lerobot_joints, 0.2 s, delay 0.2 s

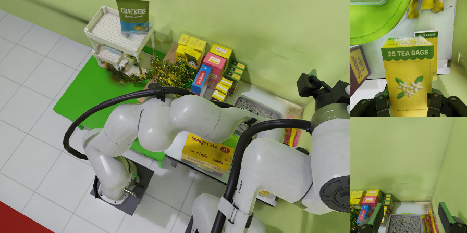R joints 0 -61 -4 -130 0 134 -2, 370 -290 741, 91 0 -42, 0 -100 0, 91. L joints -32 33 -42 -98 27 121 -79, 261 -360 163, 3 1 -100, -4 -100 -1, 54. Camera -68 -78 1239, 35 17 -92, 43 -90 0
{"right_j1.pos": 0.5, "right_j2.pos": -61.4, "right_j3.pos": -4.4, "right_j4.pos": -129.9, "right_j5.pos": -0.2, "right_j6.pos": 133.8, "right_j7.pos": -1.8, "right_grip.pos": 100, "left_j1.pos": -31.9, "left_j2.pos": 33.3, "left_j3.pos": -41.9, "left_j4.pos": -97.8, "left_j5.pos": 27.3, "left_j6.pos": 120.5, "left_j7.pos": -79.1, "left_grip.pos": 60}

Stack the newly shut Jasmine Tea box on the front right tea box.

{"right_j1.pos": 0.5, "right_j2.pos": -61.4, "right_j3.pos": -4.4, "right_j4.pos": -129.9, "right_j5.pos": -0.2, "right_j6.pos": 133.8, "right_j7.pos": -1.8, "right_grip.pos": 100, "left_j1.pos": -38.6, "left_j2.pos": 43.8, "left_j3.pos": -38.3, "left_j4.pos": -86.6, "left_j5.pos": 29.5, "left_j6.pos": 119.6, "left_j7.pos": -82.1, "left_grip.pos": 59}
